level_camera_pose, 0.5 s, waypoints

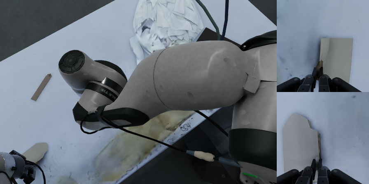R -167 790 231, 0 100 0, 51 0 -86, 9. L -392 782 -22, 0 100 0, -69 0 73, 9. Camera 813, 0 95 33, 100 0 0
R458698308500600500551500414009 L402696244500600500431500573009

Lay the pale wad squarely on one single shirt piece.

R459697308501600500551499414000 L402695245500600500431500573000
